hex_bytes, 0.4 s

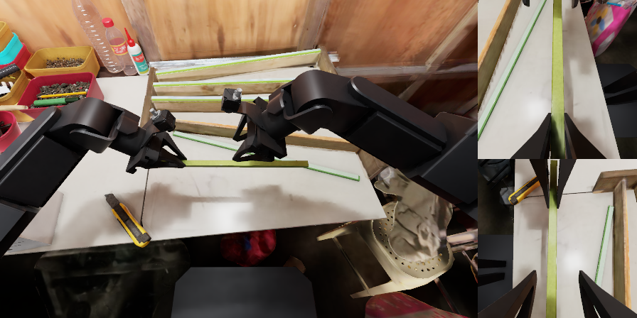R 1 351 241, -64 76 1, 0 -1 100, 46. L -124 394 233, 70 72 -2, 0 -2 -100, 13. Base. Camera 535, 0 85 52, 100 0 0

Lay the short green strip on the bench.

7518049688117ED82288C8167C77D98148087FEFFF800800800
